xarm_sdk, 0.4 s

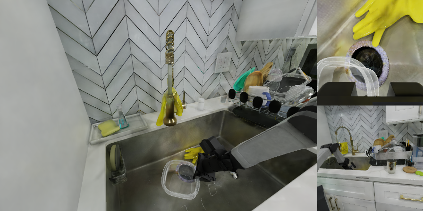R 340 426 42, 36 41 -84, 6 -90 -42, 12. Camera -33 471 600, 86 27 -44, 28 -96 -5
arm.set_servo_cartesian([339.7, 425.7, 42.4, -153.2, -20.6, -6.2])
arm.set_gripper_position(134)

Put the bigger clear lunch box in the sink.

arm.set_servo_cartesian([348.4, 437.2, 30.9, -150.8, -21.7, -7.9])
arm.set_gripper_position(0)
